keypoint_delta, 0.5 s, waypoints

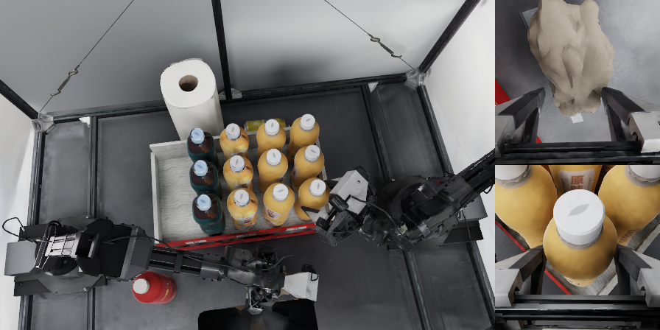R 135 808 221, -58 63 51, 65 -2 76, 67. L 11 996 52, -11 99 2, -16 1 -99, 58. Camera 1062, -2 94 34, 100 2 0

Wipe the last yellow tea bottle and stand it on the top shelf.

R514477493496500490497500501 L503536499499498541487499460
